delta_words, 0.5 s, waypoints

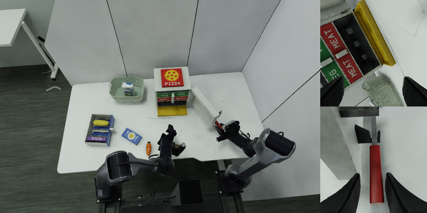R 316 974 399, -43 54 72, 86 2 50, 29. L 22 930 358, 7 44 90, -47 81 -36, 69. Camera 1038, -2 88 48, 100 2 0

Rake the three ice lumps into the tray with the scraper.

R right 2 down 1 away 3 tipright 1 close 29 L right 0 open 1
